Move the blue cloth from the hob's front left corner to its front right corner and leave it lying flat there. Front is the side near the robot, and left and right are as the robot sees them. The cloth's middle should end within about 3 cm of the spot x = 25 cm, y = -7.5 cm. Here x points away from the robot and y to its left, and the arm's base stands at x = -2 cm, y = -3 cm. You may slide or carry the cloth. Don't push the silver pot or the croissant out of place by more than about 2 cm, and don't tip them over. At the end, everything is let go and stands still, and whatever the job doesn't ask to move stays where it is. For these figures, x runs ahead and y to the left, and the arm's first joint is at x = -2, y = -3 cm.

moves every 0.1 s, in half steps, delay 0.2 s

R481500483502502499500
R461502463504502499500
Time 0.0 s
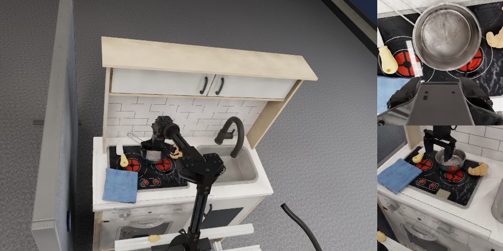C547 R520707389498599486400497491052

R443504450506500500500
R437504444508496499500
R441504443508498497500
R441508443506498498500
R446514447506496498500
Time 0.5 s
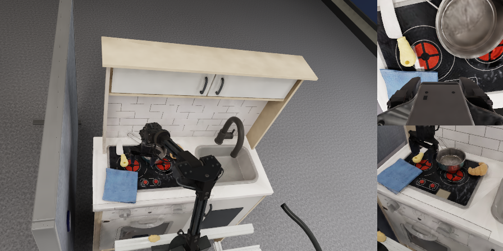C547 R509708380497600492400496497052

R454516455506496498500
R465512464506496498500
R474514471
R483518476503498497500
R487518481
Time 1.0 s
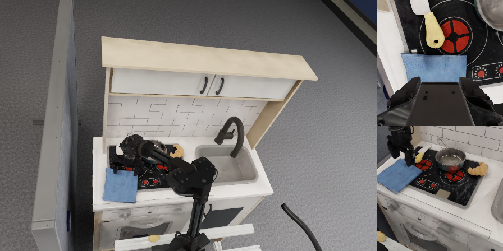C547 R499711372497600496400497498052

R489518483
R492516484
R494516485501498497500
R496518489
R500520489
